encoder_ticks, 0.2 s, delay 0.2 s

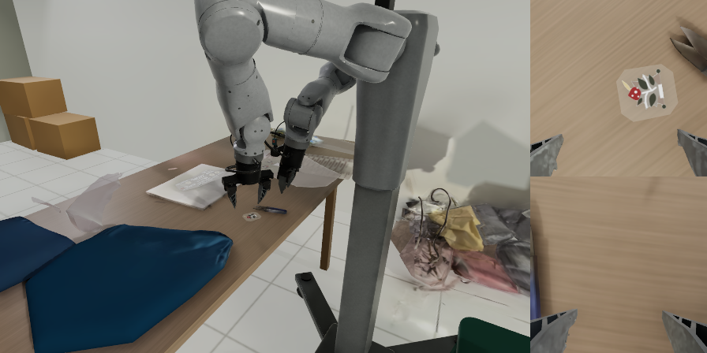R joints -24 -70 -17 -110 139 0 -76, 272 30 53, 18 2 -98, 16 -99 0, 51. L joints 160 34 -115 -122 -109 26 26, 289 212 64, 15 -10 -98, -55 -84 0, 71. Camera -215 884 510, 51 -77 -39, -83 -55 1
1777,1253,1859,796,3628,2043,1186,51,3866,2436,738,659,808,2346,2340,71

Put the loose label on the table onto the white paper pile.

1809,1293,1827,767,3629,2086,1228,50,3949,2524,696,683,682,2224,2420,65
